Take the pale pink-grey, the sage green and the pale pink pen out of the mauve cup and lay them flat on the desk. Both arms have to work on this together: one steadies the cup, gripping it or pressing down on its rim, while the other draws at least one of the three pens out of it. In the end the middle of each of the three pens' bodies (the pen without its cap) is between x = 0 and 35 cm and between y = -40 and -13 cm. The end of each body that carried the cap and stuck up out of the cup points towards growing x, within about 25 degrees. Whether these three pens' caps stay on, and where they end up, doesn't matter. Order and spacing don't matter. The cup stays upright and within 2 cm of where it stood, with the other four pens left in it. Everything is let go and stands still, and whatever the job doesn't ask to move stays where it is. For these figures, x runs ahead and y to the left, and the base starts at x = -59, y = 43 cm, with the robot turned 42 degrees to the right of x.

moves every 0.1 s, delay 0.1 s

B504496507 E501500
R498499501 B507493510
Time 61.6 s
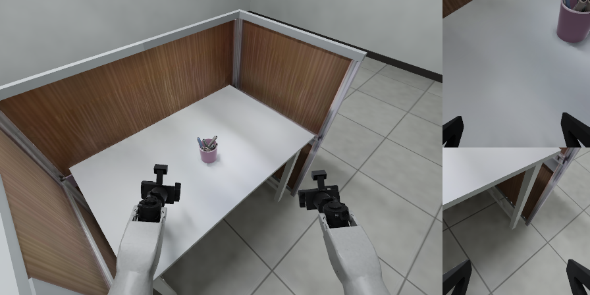C548 R590687360509562578598483502089e583654209 L447682364494560580599513497089e453654212 E500549

R498499501 B510489514
R498499501 B513487516
B514485516
B514485516
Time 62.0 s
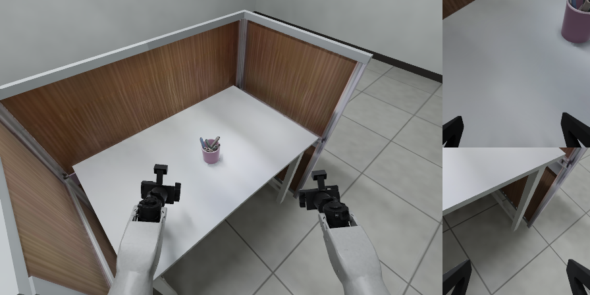C548 R590687361509562578598483503089e583654210 L447682364494560580599513498089e453654212 E500549

B514485516
B514485516
B514486516
B514486516
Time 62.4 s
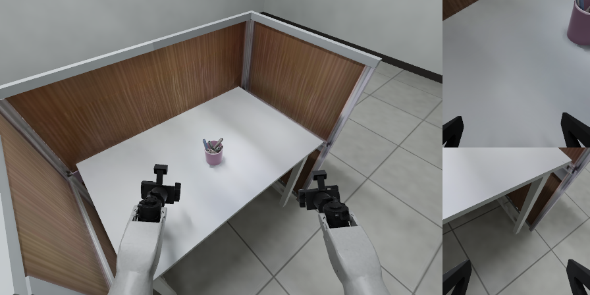C549 R588689360508562578598483503089e582655209 L444683363493560580599513499089e452655211 E500549

B514485516
B514485516
B514485516
B514485516
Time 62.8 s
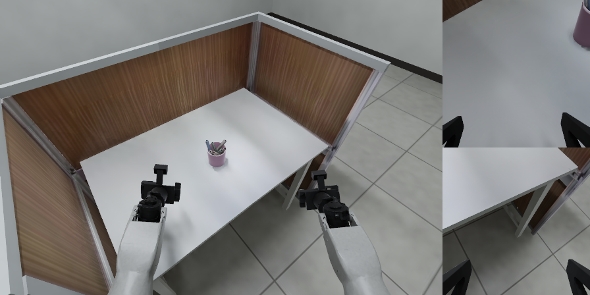C549 R584688364507562578598483505089e581655212 L441682364492560580599513500089e451655212 E500549

B514485516
B514485516
B513485516
B513486516
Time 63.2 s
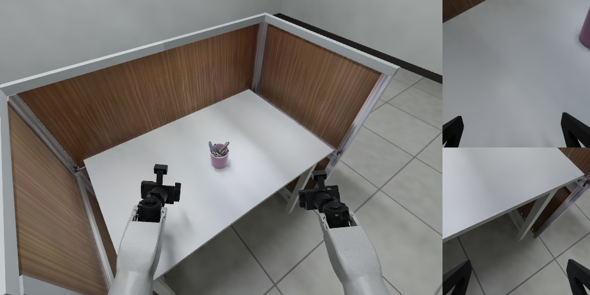C548 R590687363507562578598483505089e587653212 L447681364492560580599513500089e456653212 E500549

B513486516
B514486516
B514485516
B514485516
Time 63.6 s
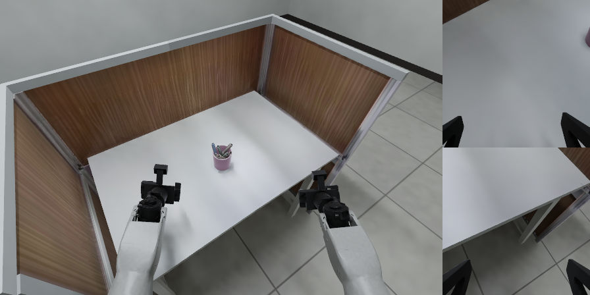C549 R588687362508562578598483503089e583654211 L445682365493560580599513498089e453654213 E500549

B514485516
B514485516
B514485516
B514485516
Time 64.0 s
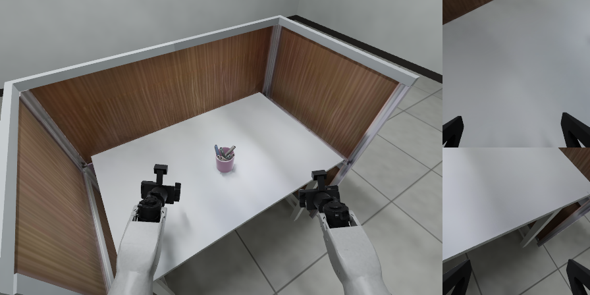C548 R585684363509562578598483503089e579651212 L442678366494560580599513498089e449651214 E500549

B514485516
B514485516
B513485516
B513485516
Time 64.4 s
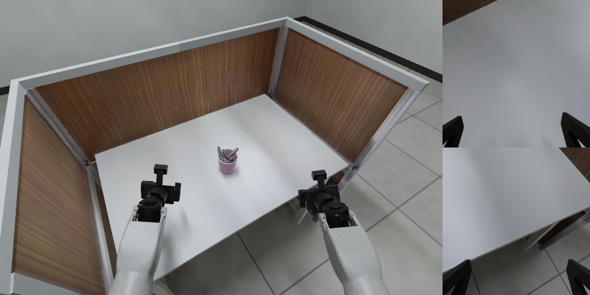C549 R583687359509562578598483503089e576654208 L439682362494560580599513498089e446654210 E500549

B513485516
B514486516
B514486516
B514485516
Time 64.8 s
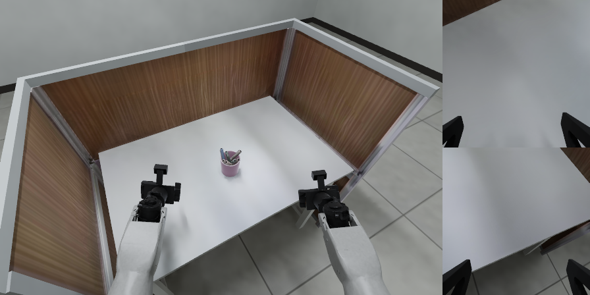C549 R590688361509562578598483502089e583654210 L446682365494560580599513498089e453654213 E500549

B514485516
B513485516
B514485516
B513485516
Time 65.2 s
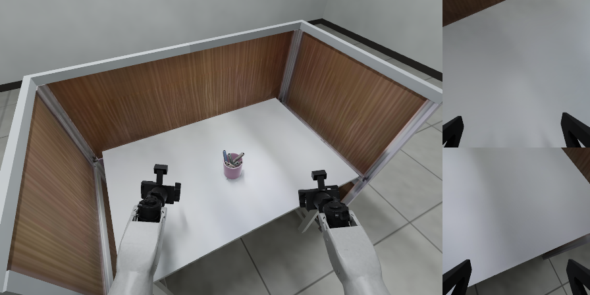C549 R585688362509562578598483503089e578655210 L441682365494560580599513498089e448655213 E500549

B514485516
B514485516
B514485516
B514485516
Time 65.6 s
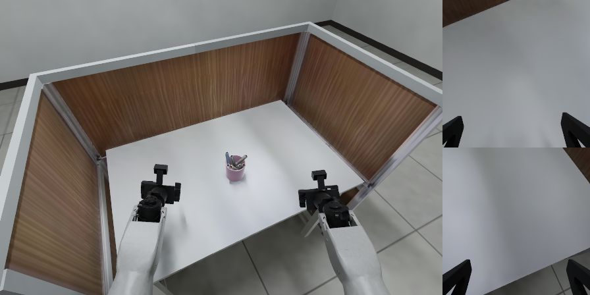C548 R588683359509562578598483503089e581650208 L445677363494560580599513498089e451650210 E500549

B513485516
B513485516
B513485516
B513485516
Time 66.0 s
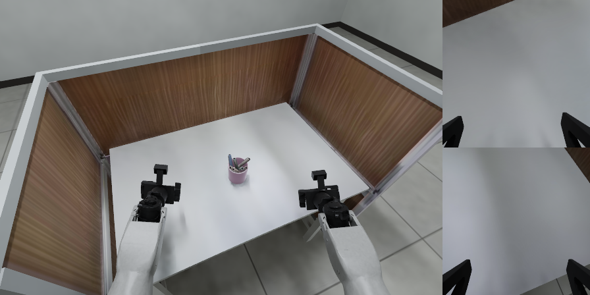C549 R588691365508562578598483503089e582657213 L445685367493560580599513498089e452657215 E500549

B514485516
B514485516
B514485516
B513485516
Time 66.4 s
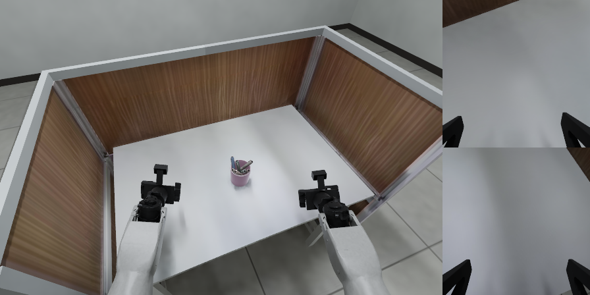C549 R591684359509562578598483503089e585651208 L448679363494560580599513498089e454651210 E500549

B513485516
B513485516
B513485516
B514485516
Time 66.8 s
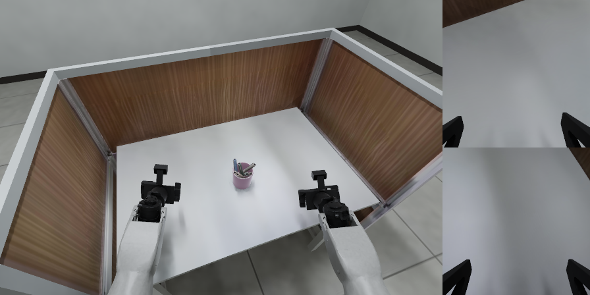C548 R588686361509562578598483502089e581652210 L445680365494560580599513497089e451652213 E500549

B514485516
B514486516
B513485516
B513485516
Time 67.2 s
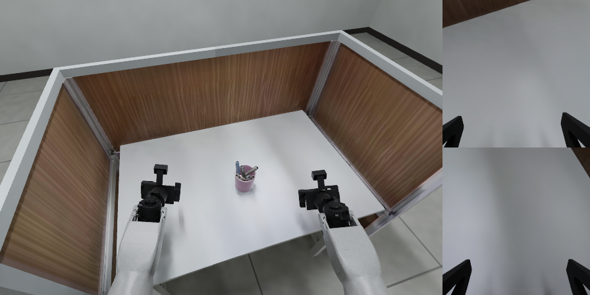C549 R590686355509562578598483502089e582652204 L447680360494560580599513497089e452652207 E500549

B513485516
B513485516
B513485516
B513485516
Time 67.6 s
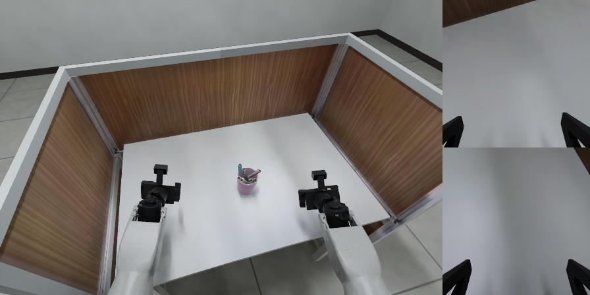C548 R589686363508562578598483504089e584653212 L446681365493560580599513499089e454653213 E500549

B513485516
B514485516
B514485516
B514485516
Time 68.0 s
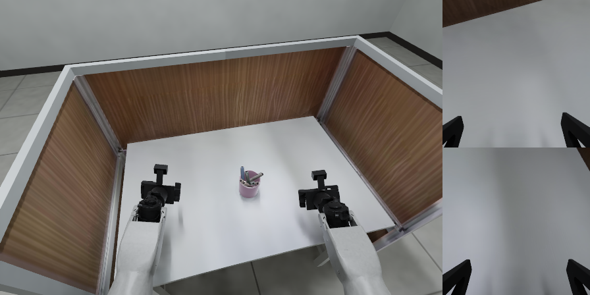C548 R586688363509562578598483503089e580654212 L443682367494560580599513498089e450655214 E500549

B513485516
B513485516
B513485516
B513485516
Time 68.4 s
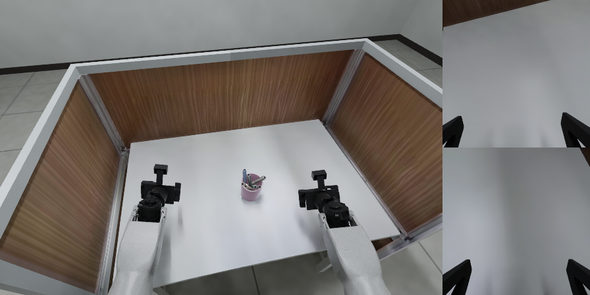C548 R589684367509562578598483503089e582651216 L445679370494560580599513498089e452651218 E500549

B513485516
B513485516
B510489511
B506492506
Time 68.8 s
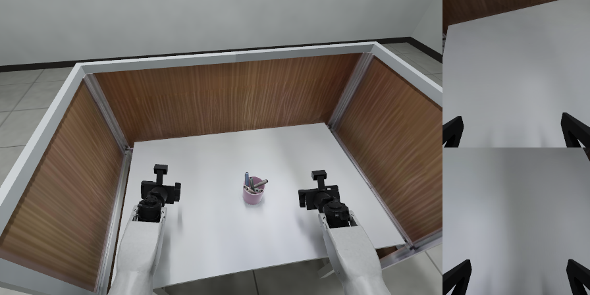C548 R587685359508562578598483503089e581651208 L444679362494560580599513498089e451651210 E500549

B503496503
hold
hold
hold
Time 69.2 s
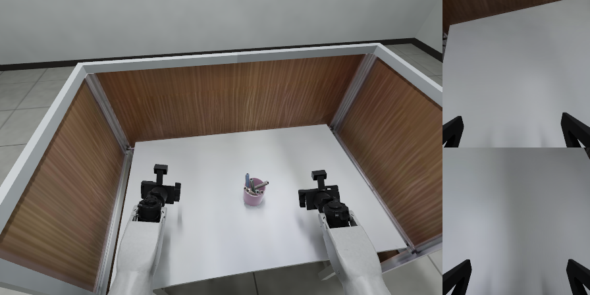C548 R585686359510562578598483501089e577652208 L442680365495560580599513496089e446652213 E500549

R495499500500498500500 L504500500500502500500
R491497500499496501500 L508499500500504499500
R482493500498491501488 L517499501501508498490
R475489501498487501488 L524499501502512497490
R470485502498484501481 L529499501502515497484
R470482503497483501489 L530499501502516497490
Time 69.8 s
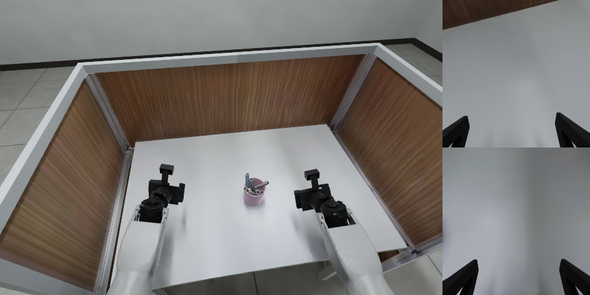C548 R576684359497564577598485516074e581651209 L451679365508558581598509483076e443652213 E500549

R481486503498488500494 L519499501501511498494
R481485504499489500489 L519500501501511498490
R475486503498486501489 L526498502502514497490
R475489501498487502494 L522498502502512498494
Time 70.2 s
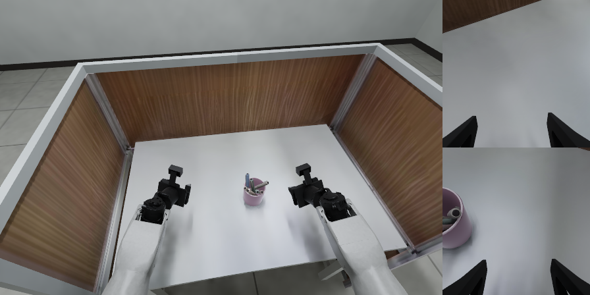C548 R565679359482567572593488534056e590650213 L461680365525556579594506466060e437651214 E500549

R480485504499488501489 L520499502502511498490
R477485504498486500489 L526499502502514497490
R479488503498488500493 L521499502501511498495
R479490506499490501492 L521498502501511498490
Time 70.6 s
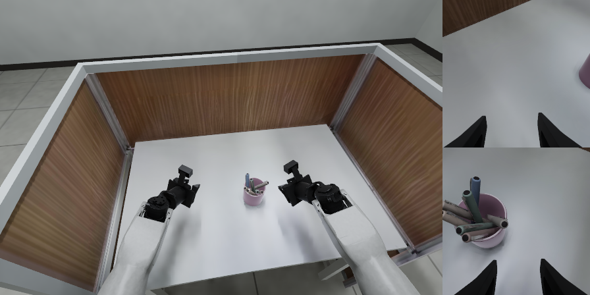C548 R553675359466569564584492553040e597647219 L472680364542553574586503449047e432650217 E500549

R474493506498488501492 L527497502502514497490
R475498502498489501495 L521499502502511497494
R479500507499492500500 L521498504502511497490
R478504510500492500500 L529498503502515497490
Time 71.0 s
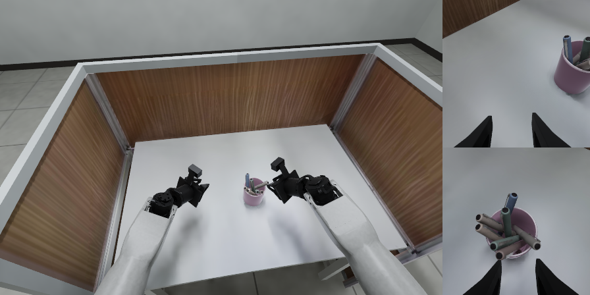C548 R542674360455570556576496565032e600645227 L481679365555549567577501436034e429648222 E500549

R478509507499493500500 L535500501502519497484
R485506506500496501500 L535495504503518496490
R493502504 L532495506503517496487
R498501502 L532498505502517496493
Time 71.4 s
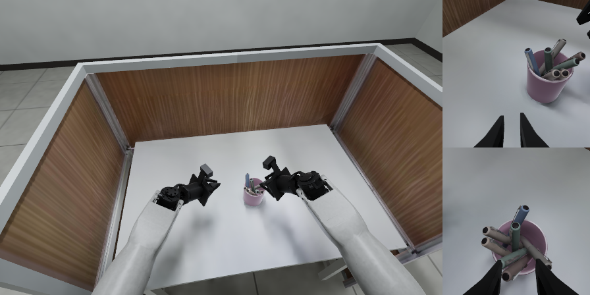C548 R536676363451570552571496571032e599645232 L495679364573544552558500419013e428647230 E500549

L520498505501511497500
L515500506501509498500
L517502505502510497500
L518507503501511498500
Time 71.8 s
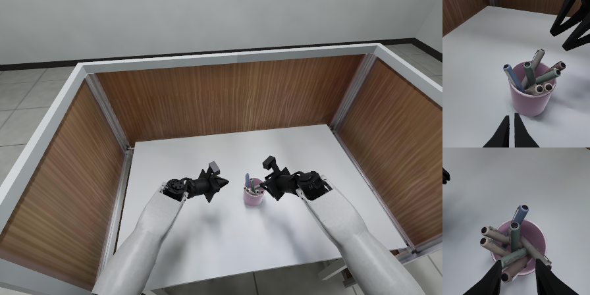C548 R536676363451570552571497571032e599645232 L504679365582541539543500410005e429645239 E500549

L514501504501506498500
L510500505501505498495
L509502503501505498495
L507505503500505499500
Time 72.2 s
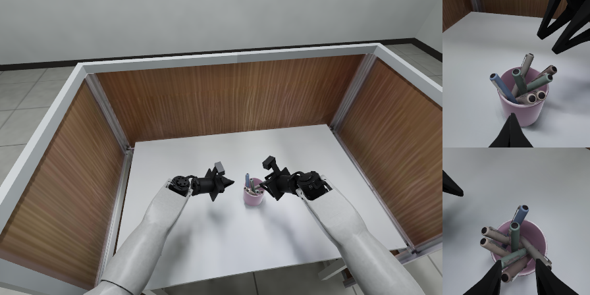C548 R536676363451570552571497571032e599645232 L509681365587538531534500406000e431644245 E500549

L508503502501505499500
L509502502501505499500
L506501503
L505501502500503499500
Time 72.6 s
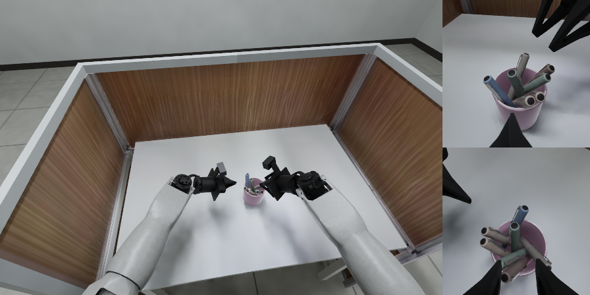C548 R536676363451570552571497571032e599645232 L511683366589537526528500404000e433643249 E500549

L506502502500504499500
L505502502
L504499502
L502499500
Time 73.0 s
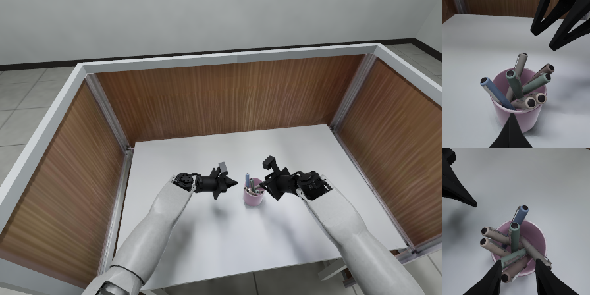C548 R536676363451570552571497571032e599645232 L513684366590537523525500403000e435643251 E500549

hold
hold
R497504502 L505505502500503499500
R495507504 L509511504500505499500
R491510506 L516514508500506500500
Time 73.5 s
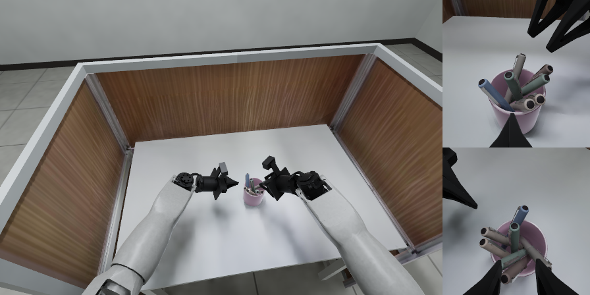C548 R535677363451570552571497571032e598645232 L514685366591536520522500402000e436642253 E500549

R489511507 L519512510501505500500
R490509506 L518509509501504500500
R492509506 L514507506
R494508506 L510507503
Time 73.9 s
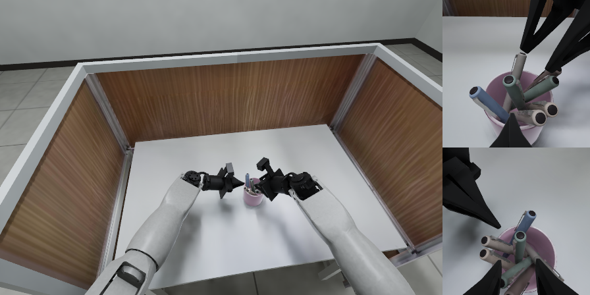C548 R531682365450570552570497571032e595645235 L520690369593535515516500401000e442640260 E500549

R495508507 L507506502
R495506505 L506505501
R497503504 L503504501
R498503503 L502504500
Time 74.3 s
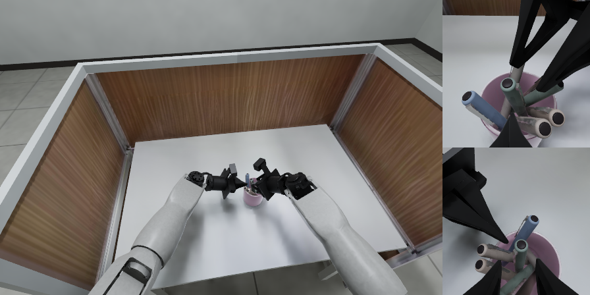C548 R529685367450570552570497571032e592646236 L523692369593535514515500401000e445640262 E500549

R498504504 L502505500
R497504504 L501506500
R497502503 L501506499
R499500502 L501505498
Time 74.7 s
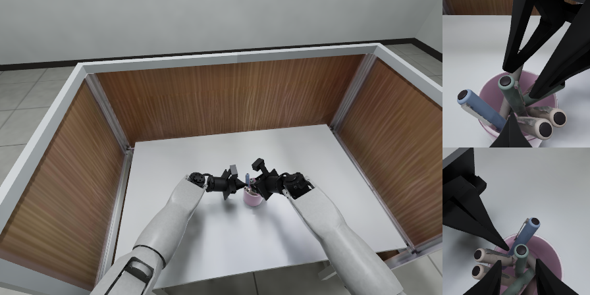C548 R528686368450570552570497571032e591646237 L524693369593535514515500401000e446639262 E500549

L501505498
L500504499
L500503499
L500503499
L500503499
L500503499
L500503499
L500503499
L500502499
R499503502 L500502499
R497506504 L500502499
R496508506 L500502499
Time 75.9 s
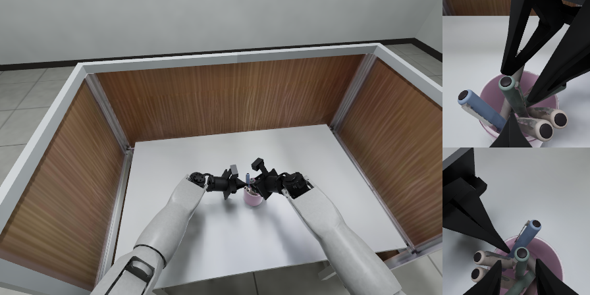C548 R528687369451570552570497571032e590646238 L524693370593534515515501401000e446639262 E500549

R493507506 L499502499
R495503504499500501495
R497501502499500500495
R499500501500500500492
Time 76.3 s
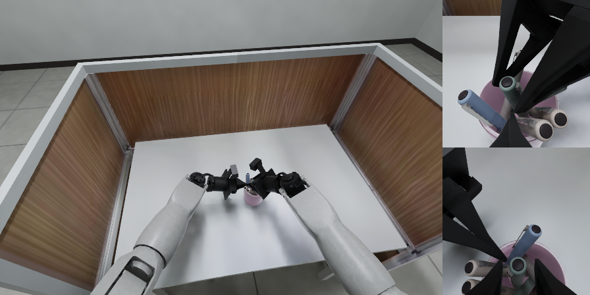C548 R527689371451570552570497571028e589646240 L524693370593534515515501401000e446639262 E500549

R499500501500500500492
R499501500500500500492
R498501500500500500492
R497496500500500500492
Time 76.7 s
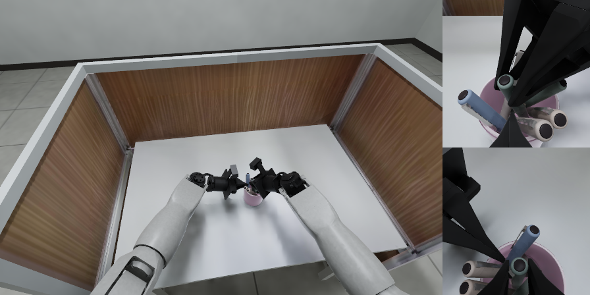C548 R527689371451570552571497571017e588645240 L524693370593534515515501401000e446639262 E500549

R496491501500500500493
R494474504500500500494
R491459507500500500495
R488444511501500501506
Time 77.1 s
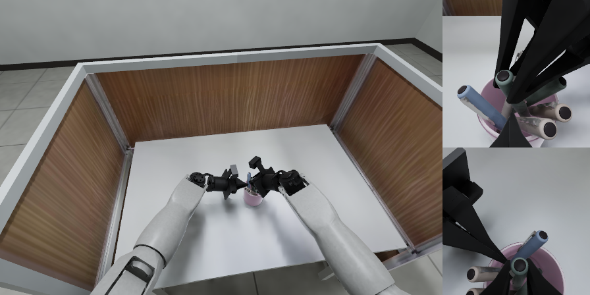C548 R526685371452571551571498570015e588645241 L524693370593534515515501401000e446639262 E500549

R487439513
R489448510
R491458508
R495478504
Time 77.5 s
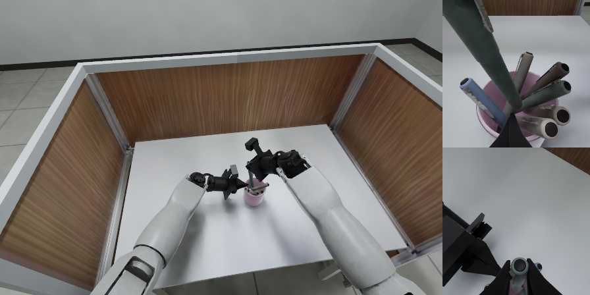C548 R522665376452570552571496570015e588643247 L524693370593534515515501401000e446639262 E500549

R498492501
R499500498
R499502498
R500502498
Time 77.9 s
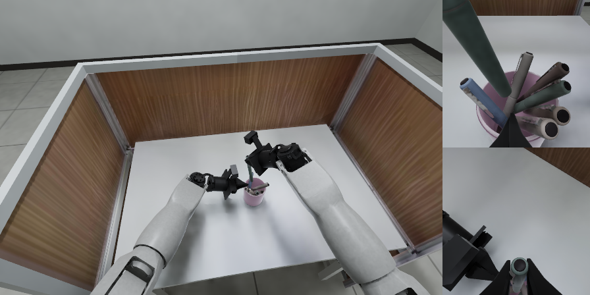C548 R521660377451569553571496570015e588642249 L524693370593534515515501401000e446639262 E500549

R499501498
R499501498
hold
hold
hold
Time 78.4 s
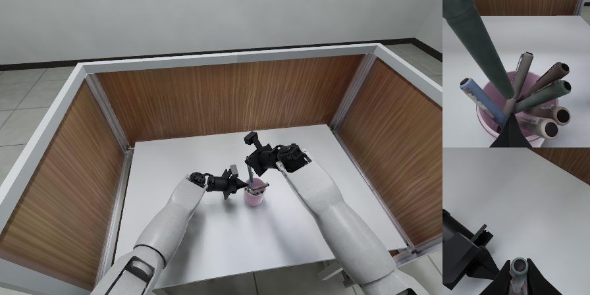C548 R521661377451570553571496570015e588642249 L524693370593534515515501401000e446639262 E500549

hold
R505497501
R510494502500502500500
R523490505501505500500
R533486506501507500500
R525492504501505500500
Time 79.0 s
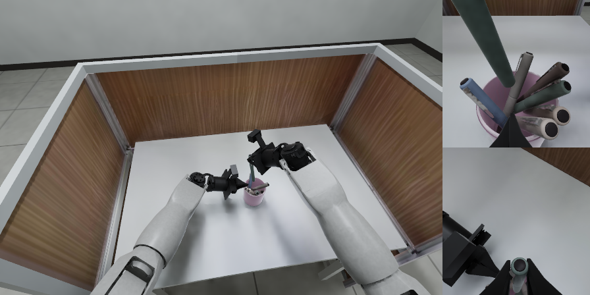C548 R525658377452569554573498568015e589643248 L524693370593534515515501401000e446639262 E500549

R526497503501505500500
R531499503501506500500
R531500502501506500500
R534505502501507500500
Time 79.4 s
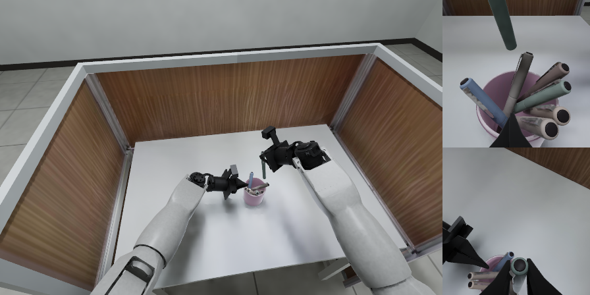C548 R536656379456568558578498562015e591643246 L524693370593534515515501401000e446639262 E500549

R536510500501507501500
R534514498501507501500
R533519496500507500500
R532521495500507500500
